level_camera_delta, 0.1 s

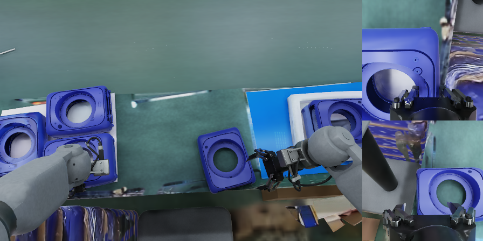R 227 932 127, -45 89 -11, -25 0 97, 86. L -335 979 109, -22 97 -3, 15 0 -99, 34. Camera 1045, 0 95 32, 100 0 0

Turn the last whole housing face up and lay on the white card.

R500499500501500500501 L497501498499500501466
